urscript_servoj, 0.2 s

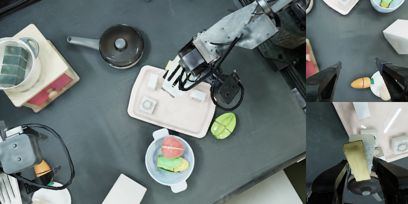R joints 1 0 31 -9 55 -106, 20 -136 87, 12 6 -99, -40 92 0, 35. L joints -6 -35 49 2 43 -3, -21 193 179, -4 -53 -84, -100 8 0, 59. Camera -113 7 723, 15 -8 -98, -48 -88 0
servoj([0.0231, -0.0021, 0.5428, -0.1561, 0.9598, -1.8543]) # right
rq_move(104) # right
servoj([-0.1110, -0.6149, 0.8504, 0.0408, 0.7557, -0.0522]) # left
rq_move(0) # left

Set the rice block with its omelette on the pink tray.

servoj([0.1242, 0.0765, 0.4708, -0.1526, 0.9763, -1.8748]) # right
rq_move(148) # right
